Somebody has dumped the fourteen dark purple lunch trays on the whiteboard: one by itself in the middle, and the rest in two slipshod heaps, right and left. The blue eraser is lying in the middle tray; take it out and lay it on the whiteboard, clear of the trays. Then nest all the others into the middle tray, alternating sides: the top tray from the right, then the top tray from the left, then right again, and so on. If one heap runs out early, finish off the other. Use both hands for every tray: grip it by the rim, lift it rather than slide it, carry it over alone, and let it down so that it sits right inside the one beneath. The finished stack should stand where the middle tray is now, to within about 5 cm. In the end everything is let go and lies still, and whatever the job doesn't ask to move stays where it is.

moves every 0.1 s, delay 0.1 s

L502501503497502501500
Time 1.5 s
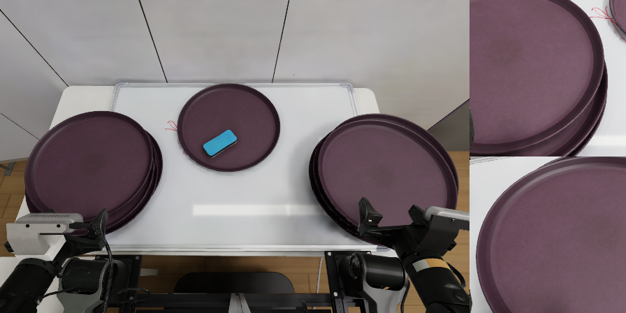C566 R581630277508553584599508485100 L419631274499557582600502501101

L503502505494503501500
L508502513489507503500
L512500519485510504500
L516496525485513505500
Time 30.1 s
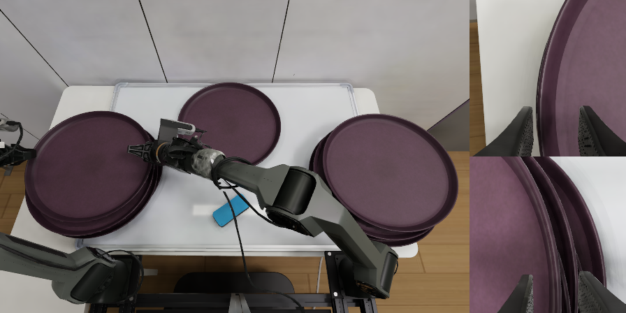C566 R441668325447576539584554509027 L355662323516587546599487490026

R496504502 L498508504
R496504502 L499508504
R495504502 L499509505
R495505502 L501510505
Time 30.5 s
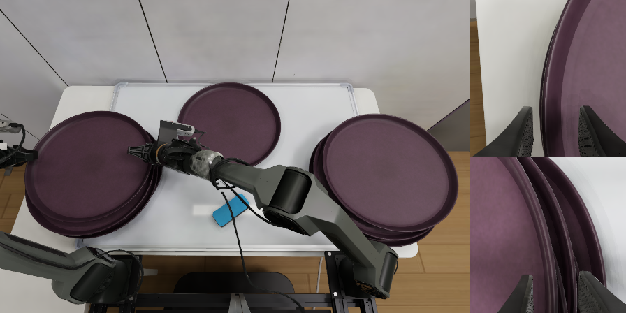C566 R440670326447576539584554509027 L355664324516587546599488490026

R495505502 L501509505
R497502502 L502507504
R498500501 L501504503
R498498501501500502487 L501503503501498500493
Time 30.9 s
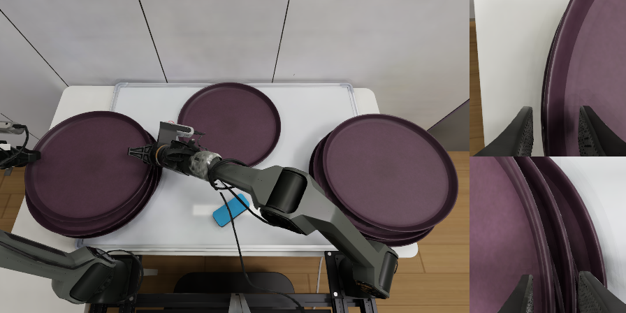C566 R440672326447576539584554509027 L355666324516587546599488490026

R498498501501500502487 L501502503501498500493
R499499501500500502493 L501502502
L501502502
L501501502
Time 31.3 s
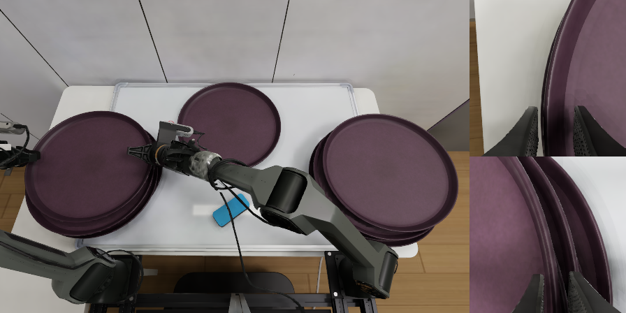C566 R439672326446574540583555510014 L355667324515587547599488491020

hold
R500499501500500500486 L500500501500500501481
R500498501500500500486 L500500500500500500481
R502501500500500499495 L500499500500500500488
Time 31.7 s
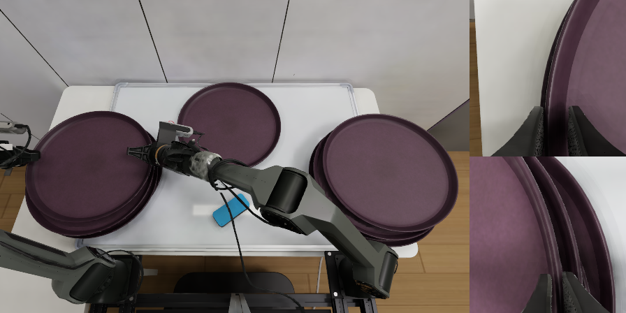C566 R439671326445574540583556510006 L355667325515587547599488491013

R501501500500500499495 L500499500500500501488
R501501500500500499495 L500499500500500500488
R501500500
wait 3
R501493500 L500492500
R501486500 L500485500
R505477501 L502477501
R508468503501499499495 L505470503
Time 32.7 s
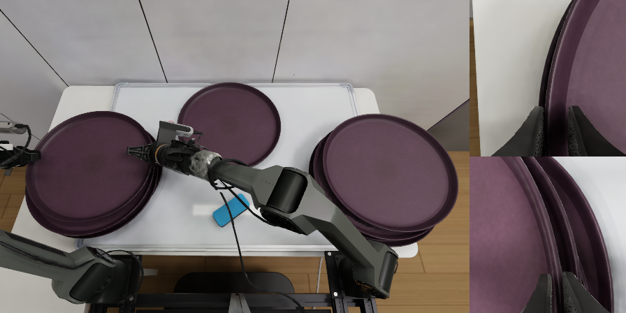C566 R439671326447575539583555509006 L355667325516587546599487492013

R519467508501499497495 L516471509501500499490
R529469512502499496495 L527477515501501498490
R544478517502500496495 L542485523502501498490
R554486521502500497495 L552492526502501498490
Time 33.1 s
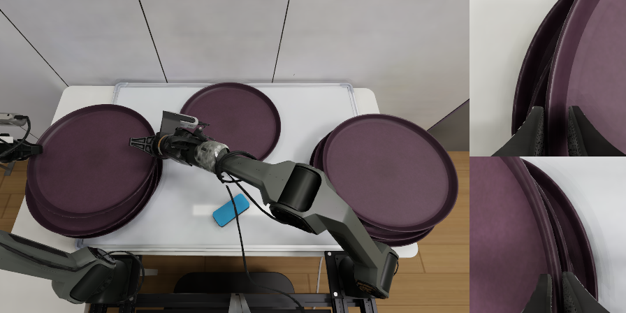C566 R447662329450578539586551508003 L361660328517587546599486492007

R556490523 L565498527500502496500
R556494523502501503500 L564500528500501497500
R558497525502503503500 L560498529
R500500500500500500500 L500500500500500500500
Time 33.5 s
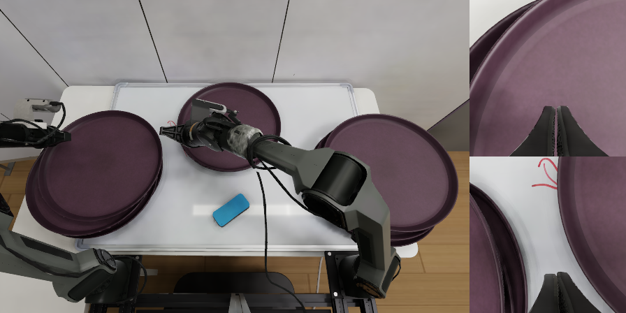C566 R467660335453579539588547509000 L383659337521587545598483487000

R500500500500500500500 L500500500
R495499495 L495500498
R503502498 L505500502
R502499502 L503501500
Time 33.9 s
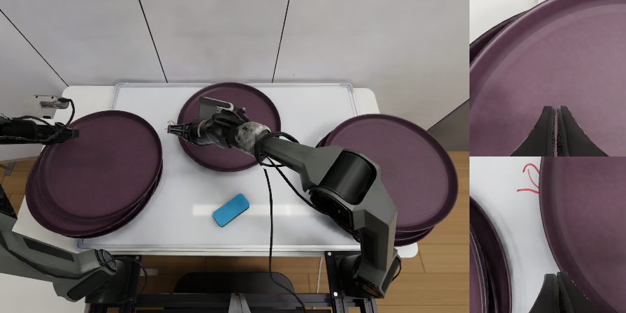C566 R469661336454580538588546509000 L385659338521586546598484487000

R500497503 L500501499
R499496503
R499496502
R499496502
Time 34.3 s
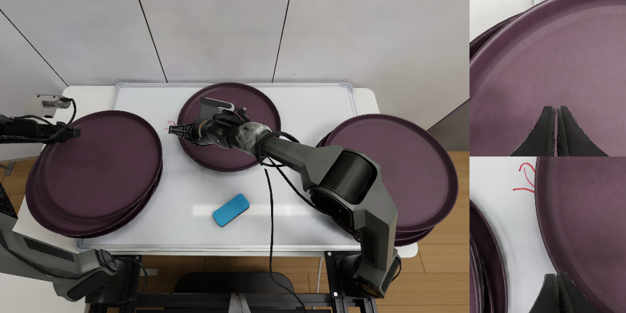C566 R470661336455580538588546509000 L385659338521586546598483487000

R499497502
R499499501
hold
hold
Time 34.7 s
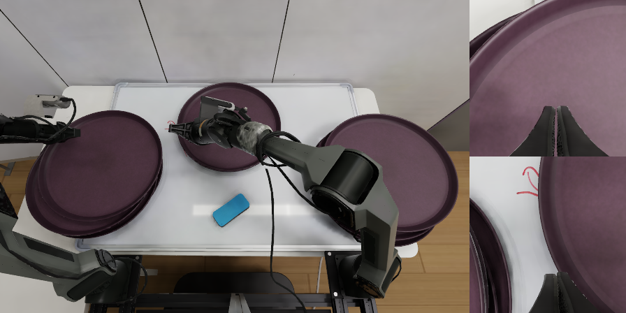C566 R470660336453579539588547509000 L385659338521586546598483487000

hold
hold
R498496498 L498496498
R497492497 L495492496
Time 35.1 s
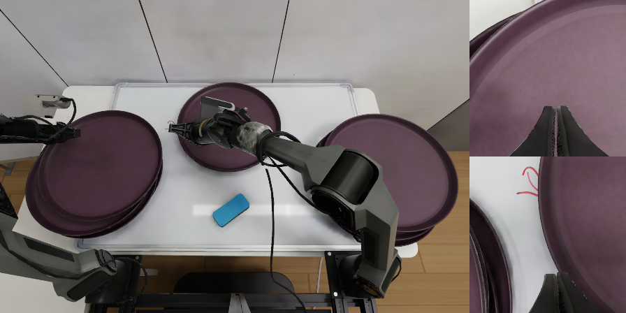C566 R470660336453579539588548508000 L385659338521587546598483487000

R486492491 L484492489501500501500
R475492486500500498500 L473491484501500502500
R461495477500499496500 L459492478502500505500
R452502471500499493500 L451494474503499507500
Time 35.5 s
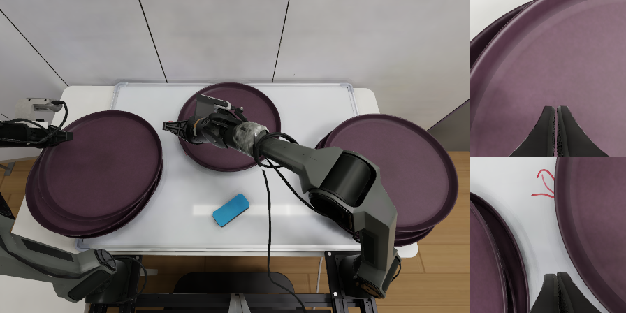C566 R463656334452578540587549507000 L378658333519587546598484489000

R456511472499499492500 L454499476503500507500
R464516476499500493500 L459503479502500506500
R478520485500500494525 L473509487501501504530
R488522492500500495525 L484513493501502501530
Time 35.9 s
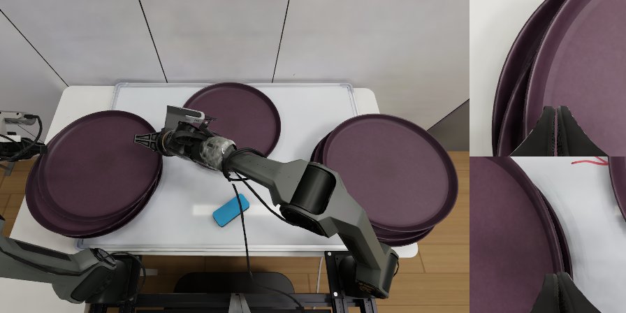C566 R450658326455580539589546507004 L365659325512587548599491491005

R496517496500500496516 L492510498501502500520
R499510498501500497500 L495505501
R500505498 L497502502
R499504498 L498500502
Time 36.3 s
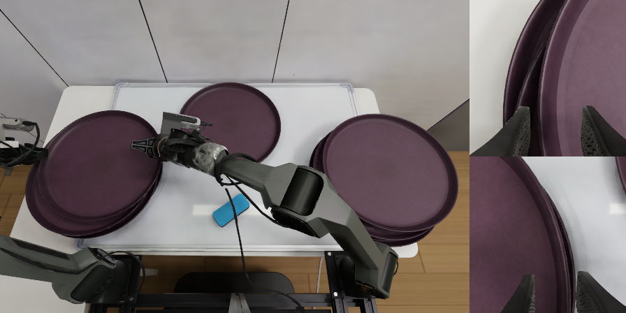C566 R448662326457581540590544506024 L363661324513587547599491489030

R499504497 L498500502
R499504497 L497500502
R499504497 L498500502
R500504499 L498500502
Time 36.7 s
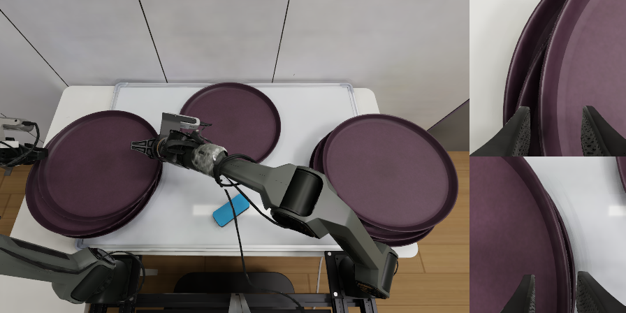C566 R448662325458581540590543507024 L363662324513587548599491489030

R501502500 L498499502
hold
hold
hold
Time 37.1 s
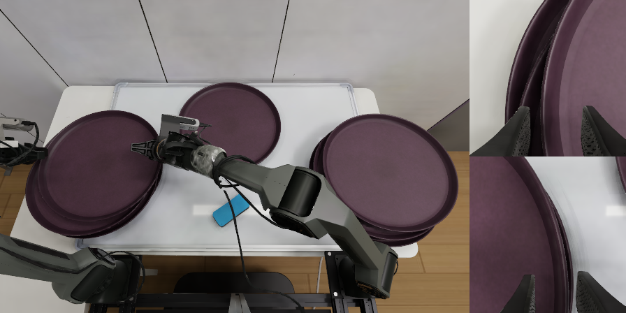C566 R448663325459582540590542507024 L362662325513587548599491489030

hold
R499505501 L500506501
R498510501500500499500 L501511502500499501500
R497512501 L502513503
R497510501 L501512502
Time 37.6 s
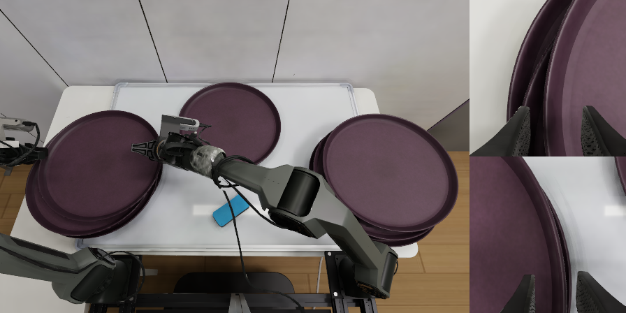C566 R448665325459582540591541507024 L362663325512587548599492490030

R497508501 L503511502
R496506502 L504511502
R495506502 L505511501
R494506503 L505512501
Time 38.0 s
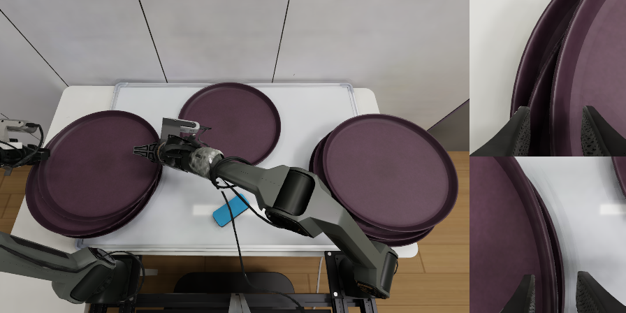C566 R448668325461583539592540507024 L361666326511587549599492490030

R495505503 L505511501
R496502502 L505508501
R497500502 L505505500
R497499502500499502490 L505504500500500499490
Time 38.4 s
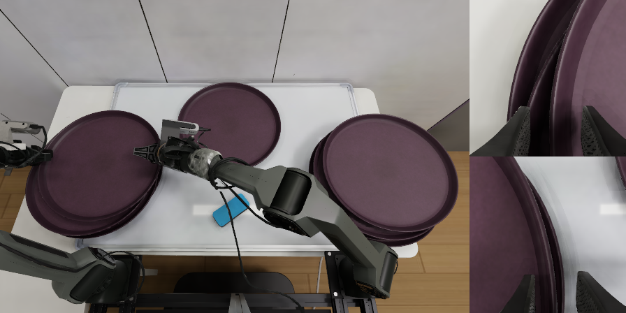C566 R447670325461583539591540507024 L361668326511587549599492490030

R497499502500499502490 L504503500500501499490
R498499502501499501495 L504503499499501499495
R498499502 L504503499
R498500501 L503502499
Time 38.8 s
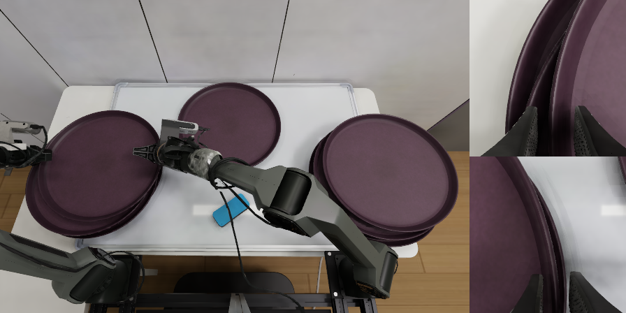C566 R447670325460583540591540508015 L361668326512586549599492490021

L503502499
R499499501500500501485 L502502499499500500480
R500499500500500501485 L501502499500500500480
R501501499499500500493 L500501499500500500490
